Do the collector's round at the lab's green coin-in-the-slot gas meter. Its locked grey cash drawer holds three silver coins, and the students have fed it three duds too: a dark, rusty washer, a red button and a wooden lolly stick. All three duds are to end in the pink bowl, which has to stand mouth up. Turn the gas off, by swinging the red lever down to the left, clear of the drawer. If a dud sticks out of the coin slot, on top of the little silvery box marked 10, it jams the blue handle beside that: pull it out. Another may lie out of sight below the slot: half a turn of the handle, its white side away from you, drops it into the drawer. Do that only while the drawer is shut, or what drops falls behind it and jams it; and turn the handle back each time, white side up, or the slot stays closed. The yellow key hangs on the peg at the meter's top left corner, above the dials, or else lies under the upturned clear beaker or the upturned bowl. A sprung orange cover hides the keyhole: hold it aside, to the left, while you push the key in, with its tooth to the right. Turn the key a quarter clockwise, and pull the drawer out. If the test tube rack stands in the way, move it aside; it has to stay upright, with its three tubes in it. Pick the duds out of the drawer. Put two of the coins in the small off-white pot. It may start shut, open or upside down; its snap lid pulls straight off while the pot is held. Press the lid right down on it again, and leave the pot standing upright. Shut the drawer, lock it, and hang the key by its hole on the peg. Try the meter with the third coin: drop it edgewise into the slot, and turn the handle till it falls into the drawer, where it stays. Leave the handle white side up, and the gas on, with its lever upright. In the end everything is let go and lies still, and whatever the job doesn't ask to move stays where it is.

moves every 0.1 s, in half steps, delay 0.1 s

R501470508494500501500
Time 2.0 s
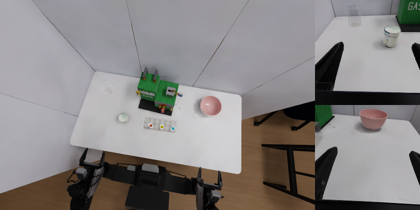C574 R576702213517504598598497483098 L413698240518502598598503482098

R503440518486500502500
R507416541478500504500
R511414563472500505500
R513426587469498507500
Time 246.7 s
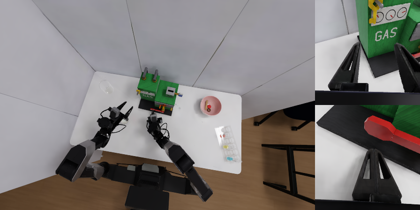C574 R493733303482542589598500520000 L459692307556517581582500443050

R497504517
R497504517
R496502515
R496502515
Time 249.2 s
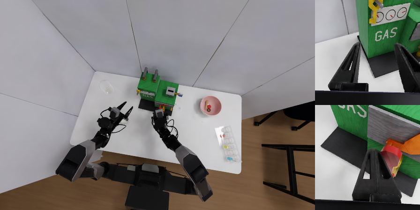C574 R502710304481543588598499522000 L459692307556517581582500443050

R523488502
R527490501
R523490502
R517492503
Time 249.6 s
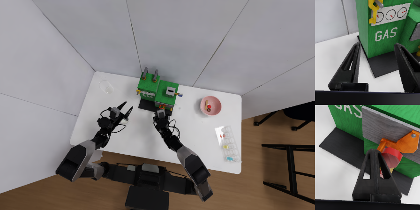C574 R504710304481543588598500522000 L459692307556517581582500443050

R513494504
R511494504
R511494504
R511494504
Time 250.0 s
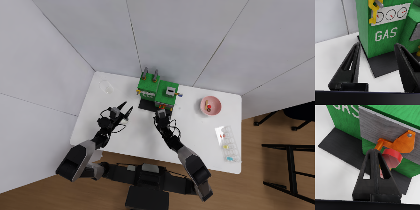C574 R505709304481543588598500521000 L459692307556517581582500443050

R509496503
R507496503
R507496503
R507498503
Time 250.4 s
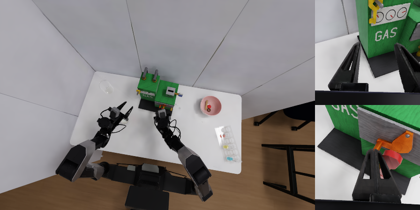C574 R505709304481542589598500521000 L459692307556517581582500443050

R506498501
R506498501
R494498503
R481498505
R481494475500504500514
R482494442498500500508
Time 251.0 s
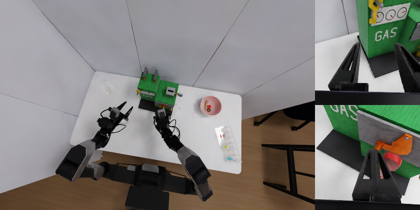C574 R505708304483542589598499519001 L459692307556517581582500443050

R480494430496496501505
R502480441496496501515
R523472447496498501518
R540466450496500501511
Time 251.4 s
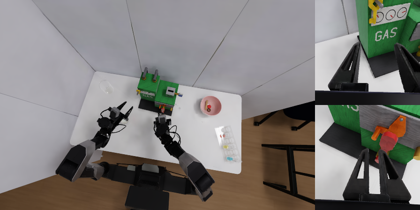C574 R508706295486544589599498516018 L459692307556517581582500443050

R527472467
R533474482496500501521
R547478490494500499521
R559476492494502499512
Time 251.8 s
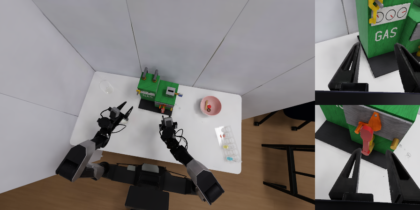C574 R517701290490545588599498513038 L459692307556517581582500443050

R537480494
R536480498496500501520
R545482502494500501520
R560478508494502501511
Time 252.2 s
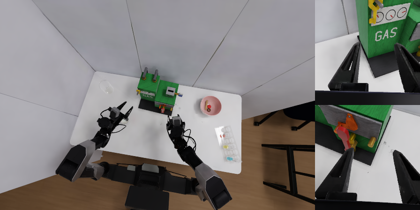C574 R528698290493548587600497509058 L459692307556517581582500443050

R540478507
R541480501496500501521
R542482497494500501521
R548478498496502503512
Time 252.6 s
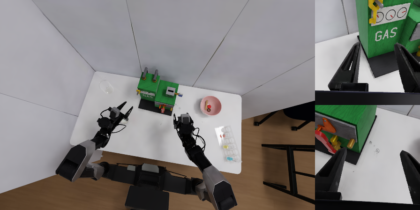C574 R539694291497551586600496506078 L459692307556517581582500443050

R538478499
R516488499
R510492496496498501514
R507496495496496501514
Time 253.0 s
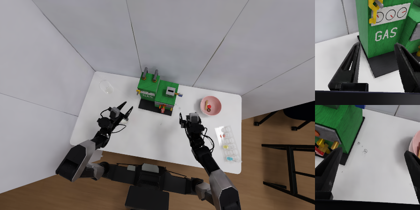C574 R548690292499551586600497503087 L459692307556517581582500443050

R508494497498496502508
R505496495
R501498496496496501500
R499498496
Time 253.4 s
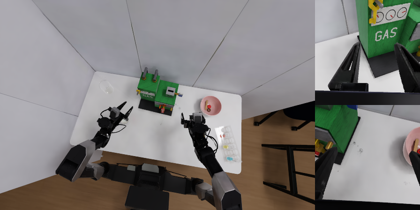C574 R552689291500552586600497502098 L459692307556517581582500443050

R497498496
R497498496
R495500497
R489502498
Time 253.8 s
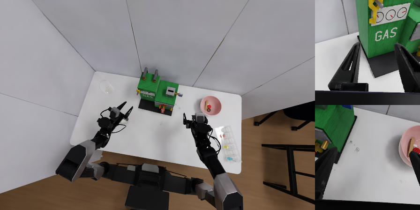C574 R555688291501552585600496501098 L459692307556517581582500443050

R486504498
R484506499496494503500
R482506499496494503500
R482504499498494502500
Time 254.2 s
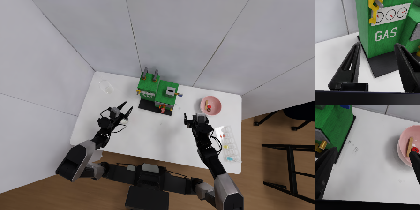C574 R556687291501552585600496501098 L459692307556517581582500443050

R482506499498494502500
R486504498
R490504500
R494504499
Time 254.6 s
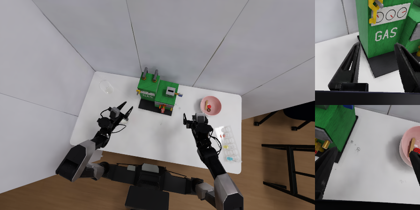C574 R554687291499552585600497503098 L459692307556517581582500443050

R496504501
R498500500
hold
hold
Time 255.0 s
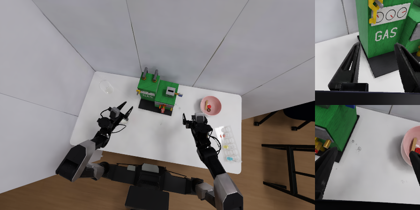C574 R554688291499553585600497503098 L459692307556517581582500443050

hold
hold
hold
hold
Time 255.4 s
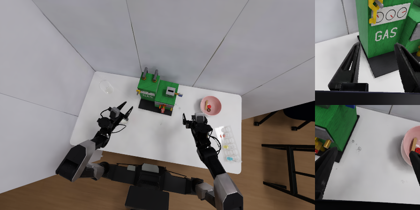C574 R554688291499553585600497503098 L459692307556517581582500443050

hold
hold
hold
hold
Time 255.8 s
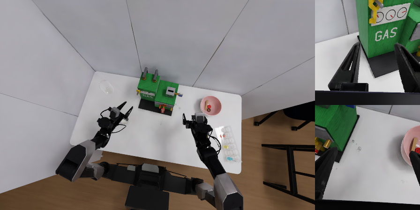C574 R554688291499553585600497503098 L459692307556517581582500443050

hold
hold
hold
hold
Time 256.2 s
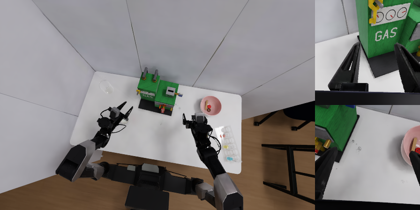C574 R554688291499553585600497503098 L459692307556517581582500443050

done
